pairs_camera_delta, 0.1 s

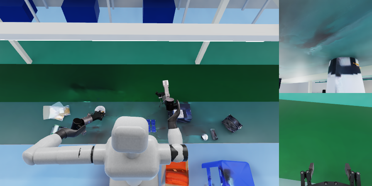R 189 -8 1423, -11 -36 93, 99 -10 7, 71. L -295 168 1362, 55 -20 81, -73 -59 35, 5. Camera 1322, 2 -53 -85

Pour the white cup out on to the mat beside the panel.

L: position x=+4 y=-6 z=-8 rotation rx=-1.1 ry=+0.2 rz=-0.7 grip=-5
